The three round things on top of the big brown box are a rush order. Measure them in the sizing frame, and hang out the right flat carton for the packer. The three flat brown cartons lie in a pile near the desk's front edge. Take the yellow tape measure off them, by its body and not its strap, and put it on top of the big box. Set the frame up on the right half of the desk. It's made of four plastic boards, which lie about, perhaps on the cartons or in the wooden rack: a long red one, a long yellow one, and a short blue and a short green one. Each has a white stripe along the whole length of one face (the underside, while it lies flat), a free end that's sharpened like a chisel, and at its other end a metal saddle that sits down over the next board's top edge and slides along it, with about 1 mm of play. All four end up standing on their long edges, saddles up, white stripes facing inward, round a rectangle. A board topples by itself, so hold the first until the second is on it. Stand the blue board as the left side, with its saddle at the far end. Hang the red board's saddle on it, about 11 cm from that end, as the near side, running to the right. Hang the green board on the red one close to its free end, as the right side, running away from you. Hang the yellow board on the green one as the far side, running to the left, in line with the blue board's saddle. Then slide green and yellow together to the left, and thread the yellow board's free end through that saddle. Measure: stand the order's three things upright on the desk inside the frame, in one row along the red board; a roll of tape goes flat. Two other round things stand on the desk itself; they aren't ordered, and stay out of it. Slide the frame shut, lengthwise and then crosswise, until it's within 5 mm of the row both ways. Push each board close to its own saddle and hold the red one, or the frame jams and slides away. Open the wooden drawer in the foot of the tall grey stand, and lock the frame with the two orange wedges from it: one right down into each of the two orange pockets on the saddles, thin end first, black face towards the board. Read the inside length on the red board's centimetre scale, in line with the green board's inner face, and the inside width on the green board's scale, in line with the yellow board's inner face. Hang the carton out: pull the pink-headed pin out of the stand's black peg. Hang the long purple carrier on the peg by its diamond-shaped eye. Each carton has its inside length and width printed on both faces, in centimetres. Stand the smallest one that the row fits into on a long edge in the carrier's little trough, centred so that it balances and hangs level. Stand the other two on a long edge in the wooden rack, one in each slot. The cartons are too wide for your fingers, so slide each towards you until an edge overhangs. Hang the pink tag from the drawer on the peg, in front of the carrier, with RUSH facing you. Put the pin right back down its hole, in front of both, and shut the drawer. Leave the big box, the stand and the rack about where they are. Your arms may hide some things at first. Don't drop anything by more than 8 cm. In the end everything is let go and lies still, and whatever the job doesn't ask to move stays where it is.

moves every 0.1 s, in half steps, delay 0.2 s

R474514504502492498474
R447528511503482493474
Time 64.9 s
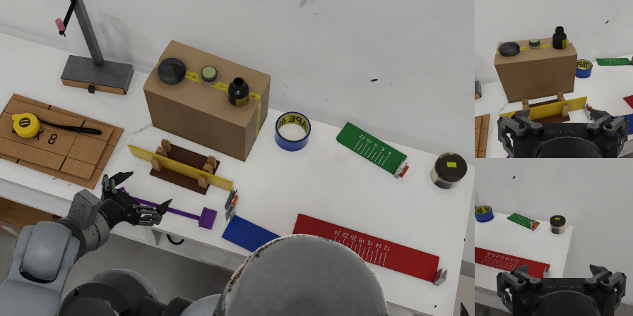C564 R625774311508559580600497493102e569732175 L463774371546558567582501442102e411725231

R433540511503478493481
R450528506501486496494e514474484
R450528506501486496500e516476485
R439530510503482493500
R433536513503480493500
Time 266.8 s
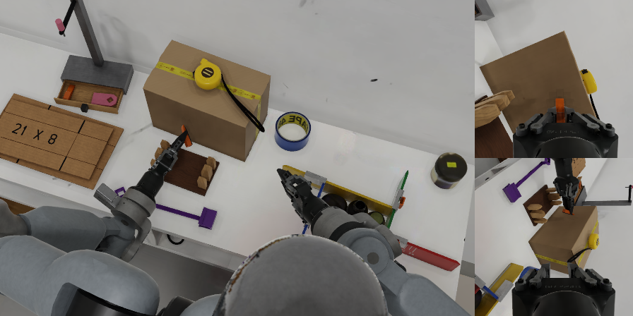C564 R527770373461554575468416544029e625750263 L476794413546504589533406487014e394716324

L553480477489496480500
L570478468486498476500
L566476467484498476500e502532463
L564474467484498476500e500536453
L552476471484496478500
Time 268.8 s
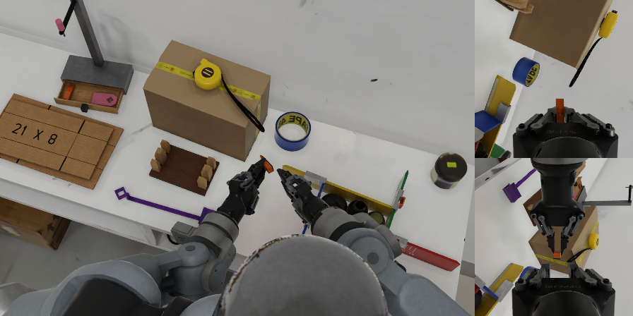C564 R527770373461554575468416544029e625750263 L520779387545524586473412539014e401743291

L509492492495500495500e520522448
L507494495495498495500
L506494497495498497500
L509492494495498495500e519516465
L508492497e521516458
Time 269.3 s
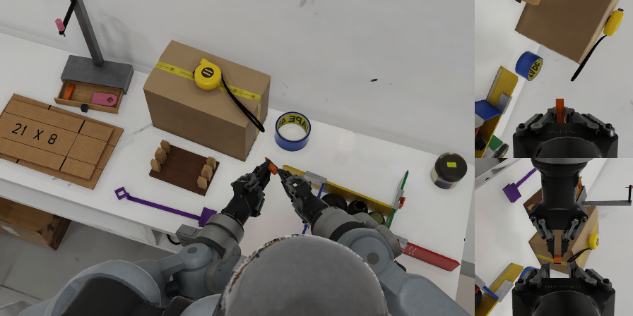C564 R527770373461554575468416544029e625750263 L522777385546526585469415542014e404747284

hold
hold
hold
hold
R498508511
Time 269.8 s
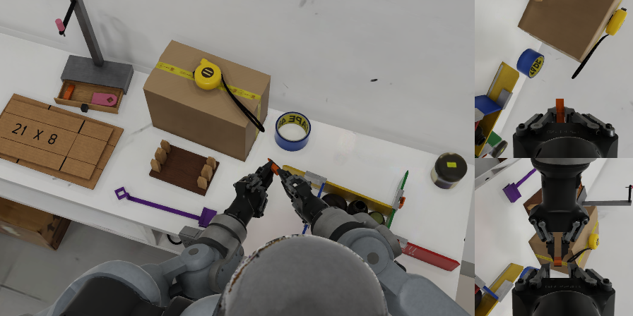C564 R527770373461554575468416544029e625750263 L523776384546527585466417544014e407749278

R495512519
R497514519
R499510516
R498510512
R496510513498498498500
R498508512
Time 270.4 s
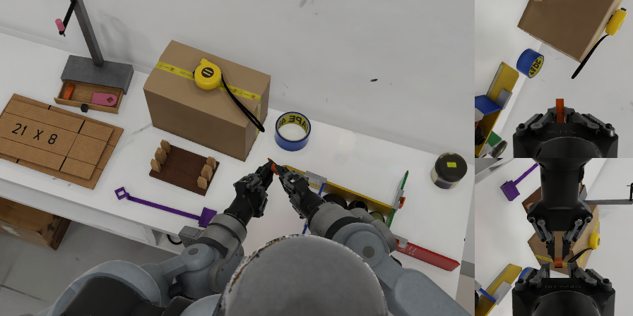C564 R526772376461554575468416544029e624751265 L523776384546526585466417544014e407749278

R500506512
R500508510
R498508511
R497504507
hold
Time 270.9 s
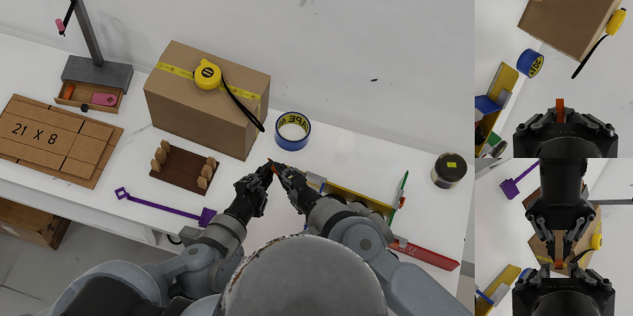C564 R525774379461555574467417544029e622751267 L523776384546526585466417544014e407749278

hold
R502502500500500500471
R502502500500500500471
R502502500500500500482
R502502500500500500487
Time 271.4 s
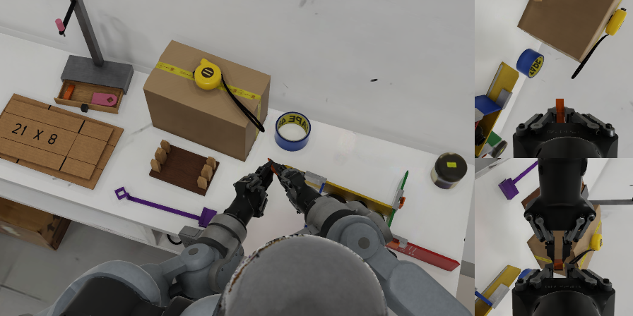C564 R524774379460555574467416544016e622752268 L523776384546526585466417544014e407749278

R502502500500500500487
R502502500500500500487
hold
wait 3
L500500500500500500514
L500500500500500500510
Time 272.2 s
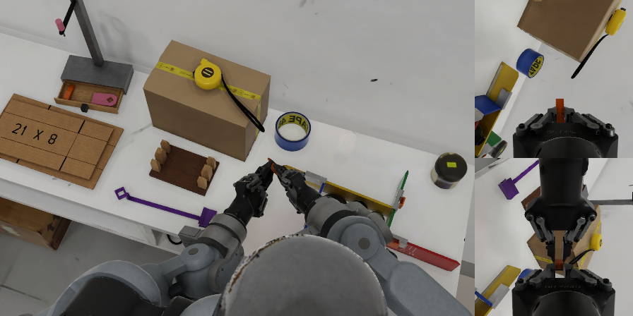C564 R524774379460554574468416544014e622752267 L523776384546526585466417544014e407749278

L500500500500500500508
hold
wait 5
L489494480
L477488461
L457490471502506510500
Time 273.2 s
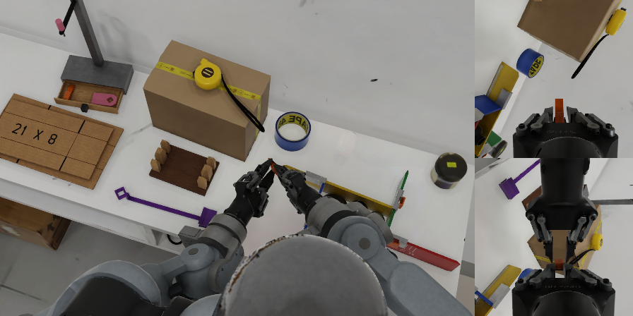C564 R525774379460554574467416544014e622752267 L523776383546527585466417544024e406748278

L440494490505510517500e448438478
R511494494490496491490 L431502511506510523500e449436486
R522490488483492485490 L430512520504510526500
R524474496487492484490 L441508524506510523500
R523480494485490484490 L443512524506512521500
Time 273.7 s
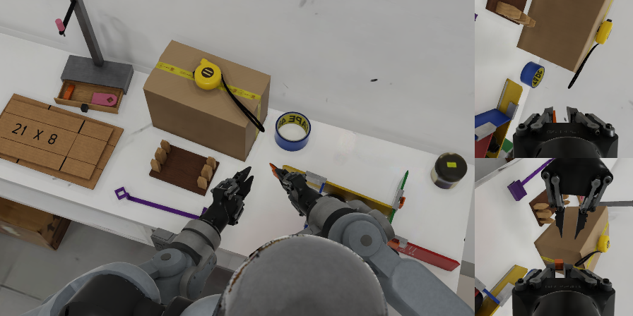C564 R526775377461560570463421548014e623750269 L510776380547531583480412544024e396735274

R523480492483490483490 L437516526504512524500e466440514
R526480498485492484490 L438518530506510523500e473448508
R524486498485490484490 L440518530506510521500
R528494499483490483490 L437522535506512523500
R529492503485490484490 L439520536506512523500
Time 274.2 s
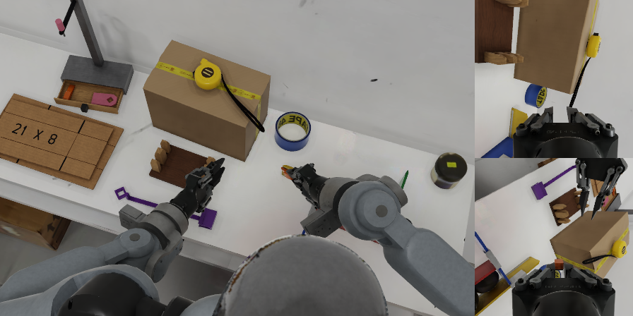C564 R532772374466576555448435556014e626742281 L496779386549537579502409541024e386720280

R529498503485490484490e522438549 L439524538506510523500
R533504505485490484490e528426548 L440526540506510523500e490470516
R539508506485490480490 L438528541506512523500e492474513
R527506504490494487490 L458518527502506514500
R525508502490492491490e518450521 L460518529504506513500
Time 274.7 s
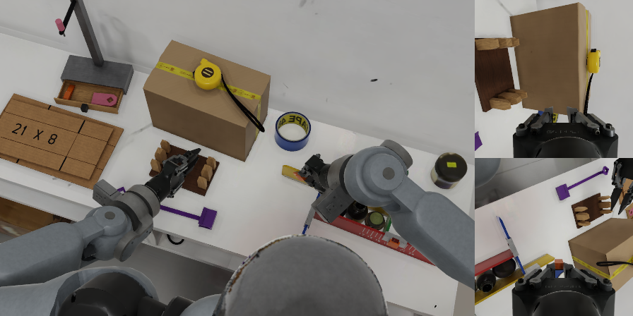C564 R539772373472587540434453558014e629731292 L482784395550542576524409535024e381709287

R536516496486488488490e524436522 L455524536505510517500
R553516503487488482490 L439528548506510523500
R535512502492494487490 L459518533505506515500
R539514492490492489490e519452507 L461518533504508513500
R555516479488486488490e528440499 L456522540505510517500
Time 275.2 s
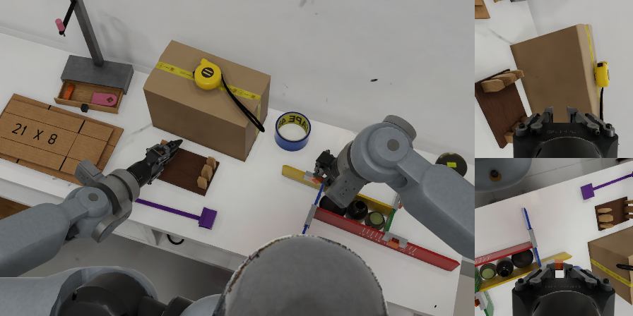C564 R547775373479594528425466556014e632719297 L471790403549547574540413529024e380704292

R578516483487488484490 L442524554506510521500e502490534
R549512488492494489490 L463514534504506513500e503498518
R546510482494494491490e519456495 L461514535504506513500
R558510470492490487490e526444488 L458520539505510517500
R574510468490490486490 L446518553506510521500
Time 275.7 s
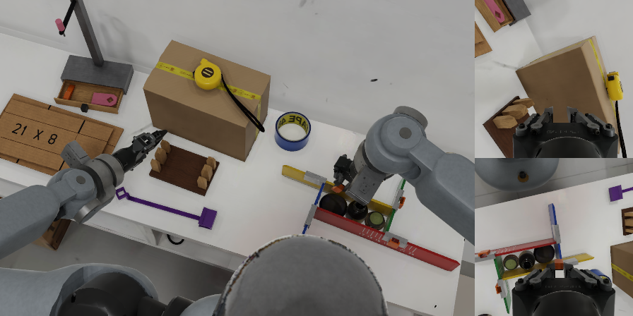C564 R559778368485597517417478552014e637710297 L461794412548551571553418522024e381701299

R549508476492494491490 L459516537503506516500
R548510474494496489490e516460489 L461512537503506516500
R557512466491494485490e516450489 L456514540503510520500
R569512462489492484490 L446510551506510521500e508506521
R548510474492494489490 L459508537505506515500e503514508
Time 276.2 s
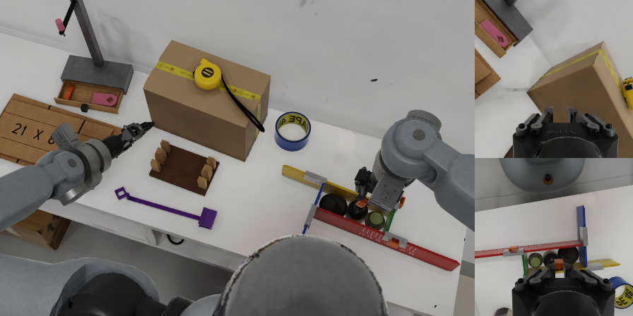C564 R572781361494599509412491547014e642701294 L452799421546556569566427515024e382698307

R543520477490496486490 L453510536503506516500
R550530472487496480490e493460519 L448512539502510522500
R554536473486496478490e492452524 L437506551504508524500
R550536482489496480490 L439506547502508524500
R537544488489496484490 L434510543502510524500
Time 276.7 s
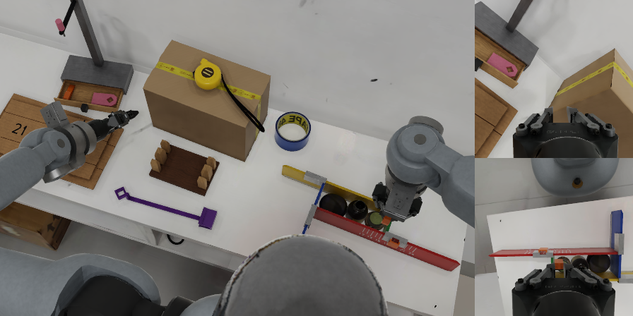C564 R585786353508600499410508542014e643695294 L440801431542562567579439507024e383700311

R527542490490498487490 L440508540502508522500
R515540491493500493490e482476527 L437510539500506522500
R506538497e484466527 L435512537498508525500
R508530501 L437510535500508522500
R506518501 L437512535500508522500
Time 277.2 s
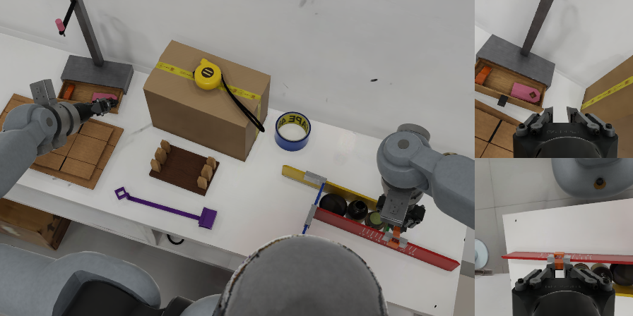C564 R592796351518598492410519539014e639691300 L426804440534570563590457498024e386706314

R502506500e490470514 L434518533498508523500
Re486456516 L438516532497506521500
R509498503 L436518531495506521500
R504500499 L436520531496508523500
Re490474512 L438520530495506521500
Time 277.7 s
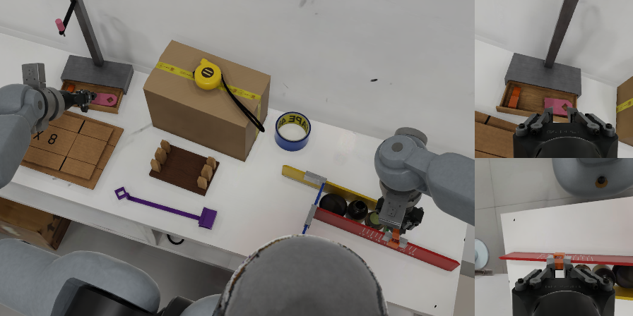C564 R592799351518598492410520539014e637685304 L411808448524577559597477491024e390712320

Re486466514 L459512519496502511500
R506498501 L466510514497502509500
R504500499 L466512514498504511500e515494528
L470512513498504511500e515494530
Re489478510 L471508511497502509500
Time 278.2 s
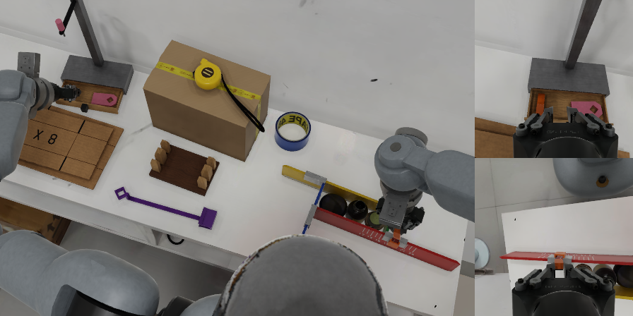C564 R593799351519598492410521539014e635680305 L400813453516582555599490486024e395716327

Re488474512 L477506510497502507500
R504498501 L483506509499502506500
L485504507
L487504504499502504500
L487502506
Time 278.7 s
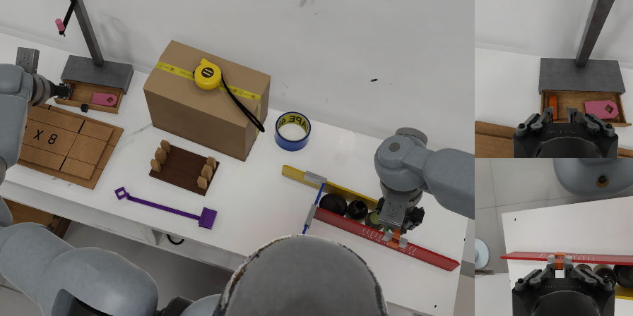C564 R593799351519598492410521539014e633676307 L395815455512584553599496484024e398716332

Re491484508 L489502508499500504500
Re489482508 L488504504e506490513
L494502503e502488510
L490498502
L492496501
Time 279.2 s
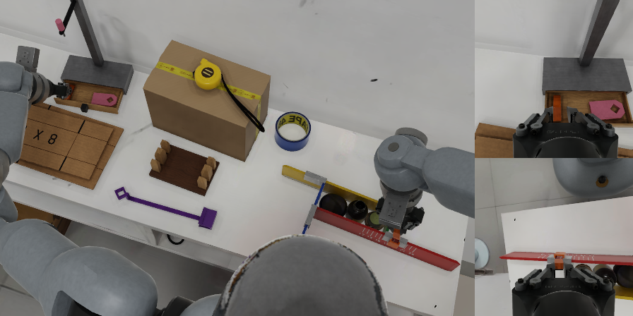C564 R593799351519598492410520539014e632674307 L393816456511585552598498483024e400716334

L496496503
L498496502
L498498500
hold
L496498501
L496498501
L496498501
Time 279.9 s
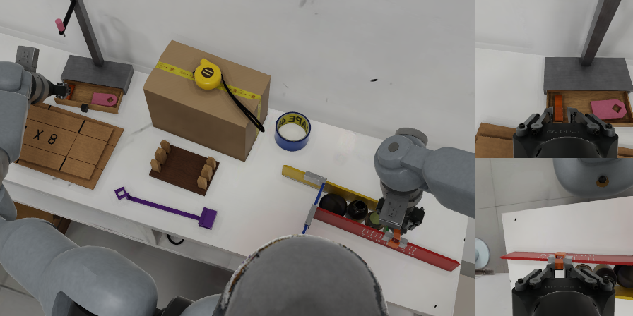C564 R593799351519598492410521539014e632674308 L392816456510585552598499483024e400715335

L496498501
L496498501
L496498501
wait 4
R500502500
R498504498502500498490
R498506498
R497506496
R502506498
R502506498
R500508500
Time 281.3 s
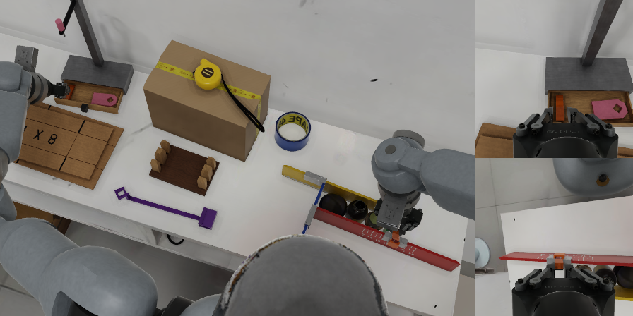C564 R592799350520598492411521540014e632675308 L392816456510585552598499483024e400715335

R500508500
R500506500
R500502502e495492505
R498502502e493492505
R499500504
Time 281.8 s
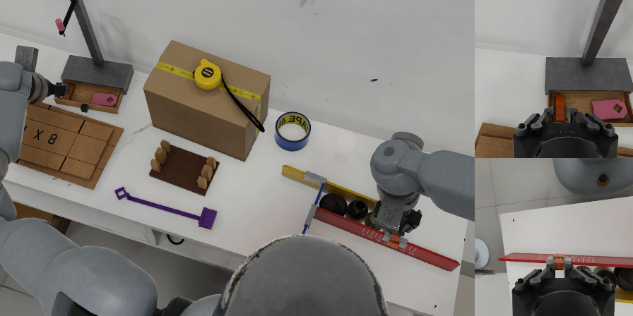C564 R592801350520598492411521539014e632675308 L392816456510585552598499483024e400715335

R502500502506500509490
R508500499509500519490
R513500494510502523490
R511502494509502521490
R509504494507500515490
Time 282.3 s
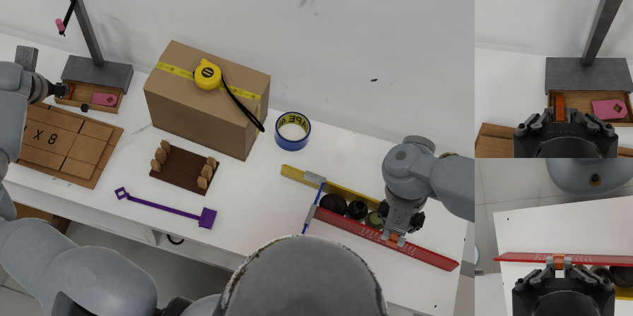C564 R592801351511599497409511540014e635674304 L392816456510585552598499483024e400715335

R505506495504500512490
R502510498
R502516498
R500518498
R502518500
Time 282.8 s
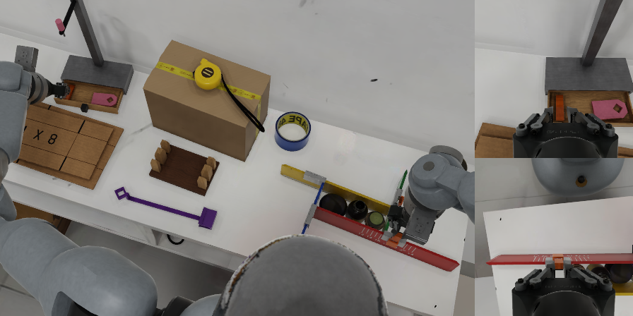C564 R593802350500600501409500541014e642676295 L392816456510585552598499483024e400715335

R502518500
R502516500
R502512500
R502508498e504514497
R501508496e504514497
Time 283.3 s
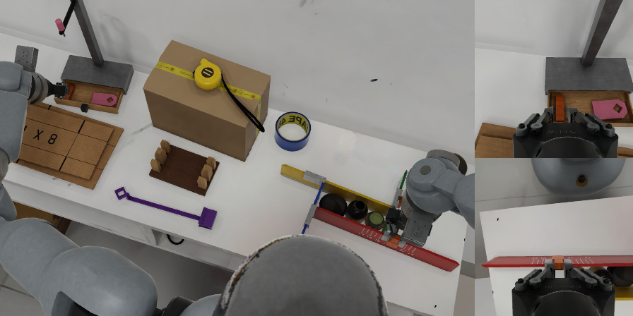C564 R593806350500600501409500541014e642678296 L392816456510585552598499483024e400715335

R501508496
R499508496
R499504496
hold
R500500500
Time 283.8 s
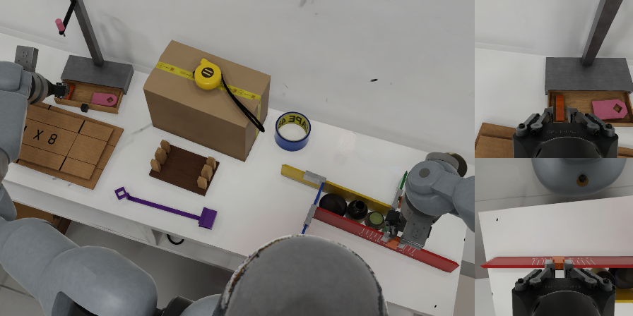C564 R593808350500600501409500541014e642679296 L392816456510585552598499483024e400715335

R501498504
R501498504
hold
hold
hold
R502500502
R502502500
R500504500
R500506498
R502508498
R501510496
R500500500
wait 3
L501504504
L501508506500502500500
L505508507
L505510507
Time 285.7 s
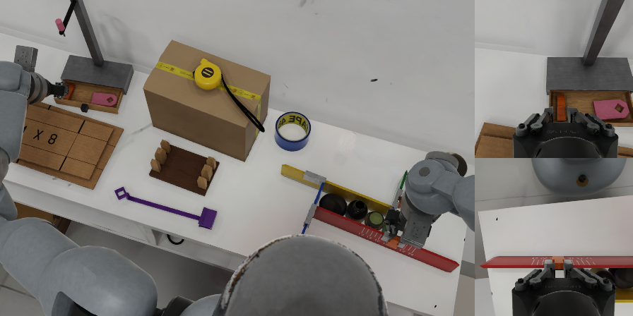C564 R593808350500600501409500541014e642680296 L392816456510585552598500482024e400715335

L503510508
L505510507
L503508508
L503510508
L505510505500502500500
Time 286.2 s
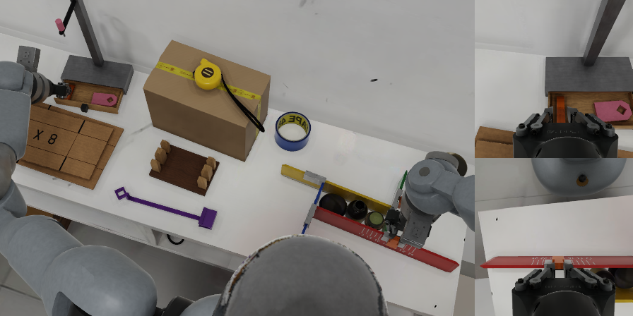C564 R593808350500600501409500541014e642680296 L392818458510585552598500482024e403717338

L505510505e515498518
L503510508e515498520
L501510506
L503510506
L503510508
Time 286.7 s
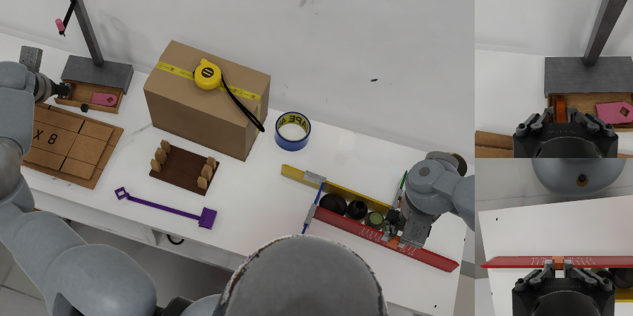C564 R593808350500600501409500541014e642680296 L393821459510585552598500481024e406718341

L503510508
L503508506
L501506504
L502506502
L504508501
